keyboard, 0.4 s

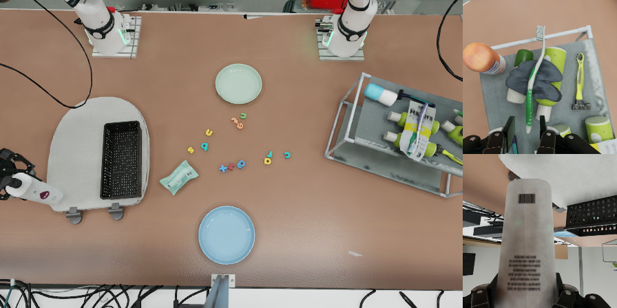R -608 841 174, 82 34 -46, 48 1 88, 64. L 727 704 395, 17 98 -10, -53 1 -85, 33. Camera 1035, 1 95 33, 100 -1 0

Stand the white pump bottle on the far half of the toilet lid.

R> r1 s1 x39 L> x1
